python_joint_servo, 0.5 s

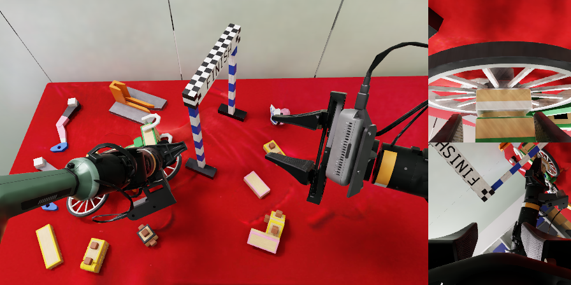R joints 10 67 -33 -84 -54 11, 257 -89 303, 44 87 -22, -65 14 -74, 54. L joints -34 102 -48 55 25 76, 352 153 88, 60 6 -80, -33 93 -17, 47. Camera 13 -3 693, 52 3 -85, -1 -100 -4
right.servo_j([0.178, 1.174, -0.578, -1.459, -0.935, 0.190])
right.gripper.move(0.054)
left.servo_j([-0.588, 1.781, -0.845, 0.968, 0.442, 1.318])
left.gripper.move(0.047)

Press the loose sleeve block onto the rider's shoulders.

right.servo_j([0.255, 1.512, -0.569, -0.871, -0.711, 0.121])
right.gripper.move(0.055)
left.servo_j([-0.596, 1.772, -0.836, 0.958, 0.449, 1.329])
left.gripper.move(0.049)
